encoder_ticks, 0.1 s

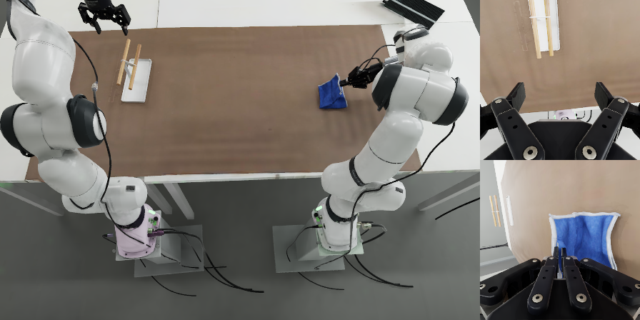R joints -20 14 -11 -120 53 97 -50, 502 -469 98, 8 83 -55, -6 -55 -83, 7. L joints -2 -3 -3 -89 -1 83 5, 521 395 377, -5 -1 -100, -11 -99 2, 89. Camera -309 -11 1167, 40 -1 -91, -3 -100 0
1823,2209,1918,679,2646,3151,1477,7,2020,2010,2018,1037,2036,2997,2105,89

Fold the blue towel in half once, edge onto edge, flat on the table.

1784,2293,1916,730,2684,3070,1422,0,2020,2010,2018,1037,2036,2997,2105,89
